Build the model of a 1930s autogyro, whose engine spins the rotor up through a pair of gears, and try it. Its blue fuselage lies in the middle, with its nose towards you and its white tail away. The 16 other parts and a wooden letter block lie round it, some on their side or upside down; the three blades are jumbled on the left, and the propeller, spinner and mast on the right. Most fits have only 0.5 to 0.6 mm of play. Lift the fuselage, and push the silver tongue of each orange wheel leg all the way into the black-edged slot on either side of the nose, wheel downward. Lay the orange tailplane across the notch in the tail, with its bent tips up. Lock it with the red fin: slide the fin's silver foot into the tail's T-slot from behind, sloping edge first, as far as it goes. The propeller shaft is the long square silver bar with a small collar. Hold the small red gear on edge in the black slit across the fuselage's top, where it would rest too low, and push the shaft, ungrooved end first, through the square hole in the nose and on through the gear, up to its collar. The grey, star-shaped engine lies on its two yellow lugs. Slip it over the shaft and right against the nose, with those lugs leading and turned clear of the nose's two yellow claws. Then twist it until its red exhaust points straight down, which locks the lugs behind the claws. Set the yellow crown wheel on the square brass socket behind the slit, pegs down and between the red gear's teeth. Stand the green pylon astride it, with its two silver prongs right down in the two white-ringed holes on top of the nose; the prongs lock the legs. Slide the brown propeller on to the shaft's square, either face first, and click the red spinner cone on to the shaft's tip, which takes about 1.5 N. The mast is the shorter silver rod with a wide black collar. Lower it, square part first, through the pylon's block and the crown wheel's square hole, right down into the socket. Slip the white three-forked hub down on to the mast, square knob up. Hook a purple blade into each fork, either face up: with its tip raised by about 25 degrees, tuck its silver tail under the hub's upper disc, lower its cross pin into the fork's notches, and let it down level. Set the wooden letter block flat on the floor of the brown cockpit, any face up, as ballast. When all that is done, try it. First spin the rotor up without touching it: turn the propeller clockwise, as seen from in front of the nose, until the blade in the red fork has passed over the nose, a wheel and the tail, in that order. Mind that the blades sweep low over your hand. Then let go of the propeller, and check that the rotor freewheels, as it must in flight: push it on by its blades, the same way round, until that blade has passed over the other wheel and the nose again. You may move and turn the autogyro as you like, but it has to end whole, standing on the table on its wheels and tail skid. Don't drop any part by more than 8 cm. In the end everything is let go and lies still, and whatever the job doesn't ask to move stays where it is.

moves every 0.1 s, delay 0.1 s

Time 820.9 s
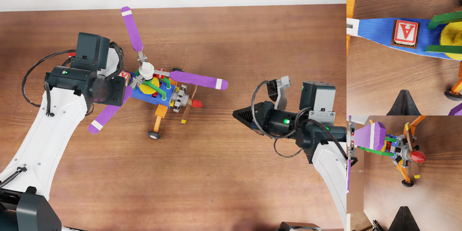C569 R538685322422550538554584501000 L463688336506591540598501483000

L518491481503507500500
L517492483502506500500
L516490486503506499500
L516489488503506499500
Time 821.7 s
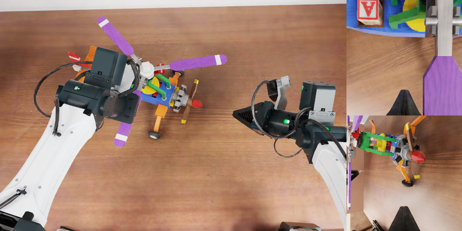C569 R538685322422550538554584501000 L470687328509593536596501473000

L507454505508501498500
L506469503506501498500
L505480500504501499500
L504482501505501499500
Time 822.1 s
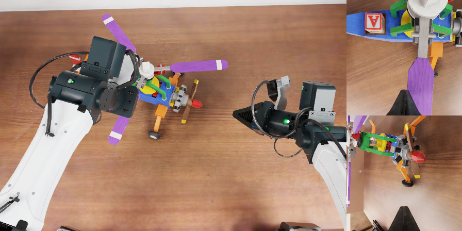C569 R538685322422550538554584501000 L471679328510592538596501472000

L504482501505501499500
L504482501505501499500
L503484501504500499500
L502488500503500499500
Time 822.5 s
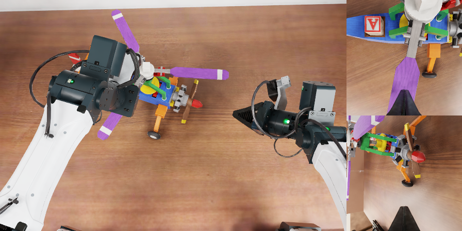C569 R538685322422550538554584501000 L472676329511591540596501472000

L500494500
hold
hold
hold
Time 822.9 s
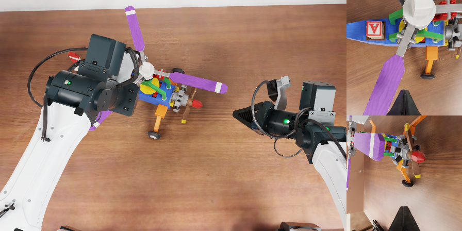C569 R538685322422550538554584501000 L472674329511590541596501472000

hold
hold
hold
hold
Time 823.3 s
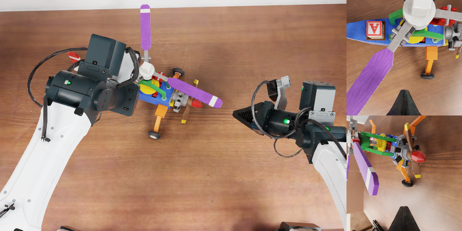C569 R538685322422550538554584501000 L472674329511590541596501472000

hold
hold
hold
hold
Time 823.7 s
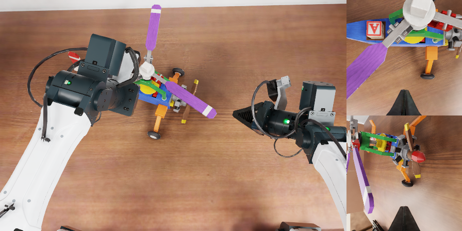C569 R538685322422550538554584501000 L472674329511590541596501472000

hold
hold
hold
L492490509500497500500
L484480518500494500500
